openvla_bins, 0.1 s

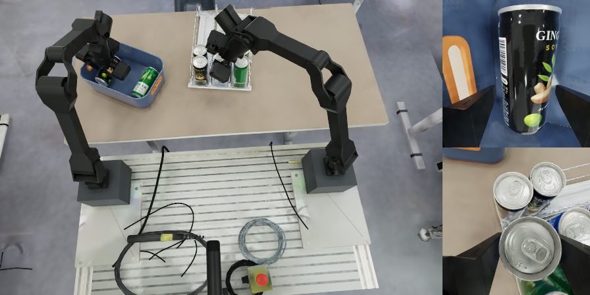R -10 -297 945, -45 5 89, 34 -92 22, 48. L -442 -288 1053, -24 28 93, 89 44 10, 66. Camera 929, 0 -35 -94

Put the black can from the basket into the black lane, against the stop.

128 130 132 127 128 127 10 127 129 130 128 128 128 196
